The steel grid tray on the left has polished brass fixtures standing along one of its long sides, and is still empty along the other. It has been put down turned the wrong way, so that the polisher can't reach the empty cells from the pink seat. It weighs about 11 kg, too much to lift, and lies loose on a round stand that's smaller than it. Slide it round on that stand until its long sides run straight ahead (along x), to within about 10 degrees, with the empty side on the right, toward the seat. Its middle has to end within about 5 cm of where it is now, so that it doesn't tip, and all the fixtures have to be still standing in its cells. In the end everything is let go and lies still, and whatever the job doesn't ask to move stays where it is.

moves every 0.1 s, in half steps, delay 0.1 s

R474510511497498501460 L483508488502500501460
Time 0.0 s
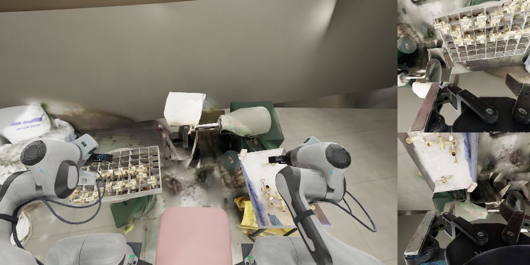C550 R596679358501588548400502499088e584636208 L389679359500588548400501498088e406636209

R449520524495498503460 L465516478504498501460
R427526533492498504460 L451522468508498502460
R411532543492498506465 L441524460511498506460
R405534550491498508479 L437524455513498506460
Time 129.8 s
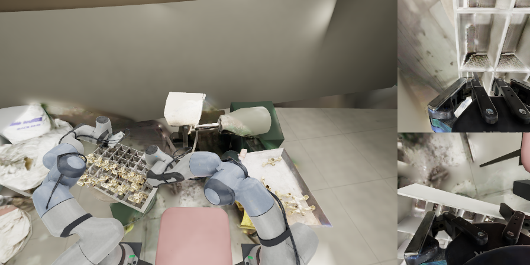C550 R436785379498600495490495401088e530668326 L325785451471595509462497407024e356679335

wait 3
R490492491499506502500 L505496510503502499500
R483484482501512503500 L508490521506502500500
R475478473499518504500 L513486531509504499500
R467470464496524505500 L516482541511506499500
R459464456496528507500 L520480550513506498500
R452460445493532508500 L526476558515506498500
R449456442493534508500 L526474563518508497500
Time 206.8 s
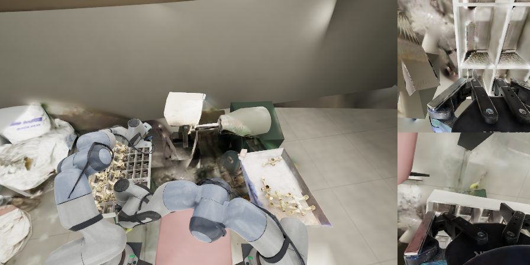C550 R402780329485599497407485466088e513663299 L396786461494596526401497487024e382665345

R417448465496502518500 L593474512508510488500
R417450465496500518500e488516486 L593474512508508488500e543480503
R415450465496502518500 L595474511508510488500
R417450465496500518500e488518486 L593474512508508488500e545480504
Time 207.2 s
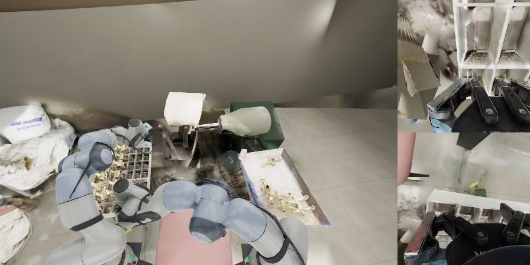C550 R401780329485599497407485468088e513663299 L397786460494596526401497488024e383664345

R415450465496502518500 L598474510508510488500
R417452465496500518500e487520488 L595474511508508488500e545480504
R415452465496502518500 L597474512508510488500
R414454467495502517500 L598474510508510488500
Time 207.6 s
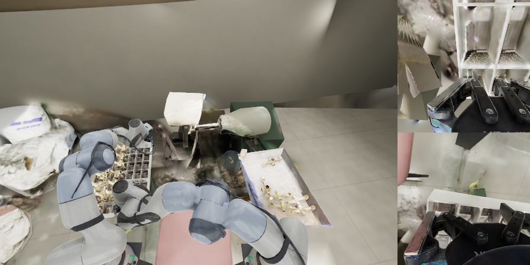C550 R400779328485599498406485469088e513663299 L398786460494597525401497490024e385663345

R416454467495502517500e487524488 L595474511508510488500e541482502
R416454467495502517500 L597474512508510488500
R500500500500500500500 L500500500500500500500
L500500500
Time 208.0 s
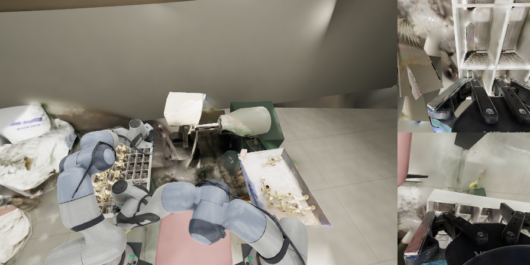C550 R400779328485599498406485470088e512663298 L398787459495597525400497491024e385663345

L492498506
R500500494 L492498506
R502500486 L492498506
R501502484 L492498506
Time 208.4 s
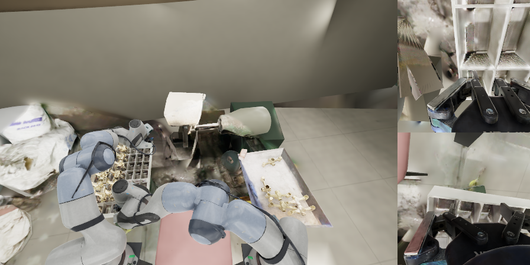C550 R399779330484599499406484471088e512663298 L398787459495597525400497491024e385663345

R502502486 L492498506
R502502486 L492498506
R507498485 L488492505
R512496487 L484488503
R516482490 L486472498
R521468494 L485454493e466476481
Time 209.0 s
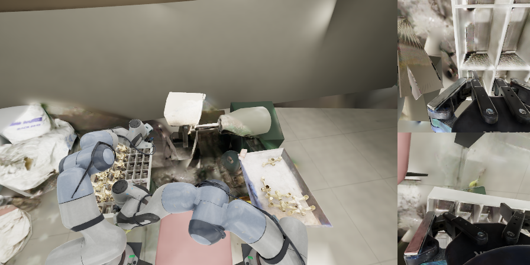C550 R399779329484599499406484470088e512663298 L398787459495597525400497491024e384663345

R532450499 L487428488e459456470
R541434502 L487404481
R572418504 L488382471501500503540
R601408505 L487368456502502507540
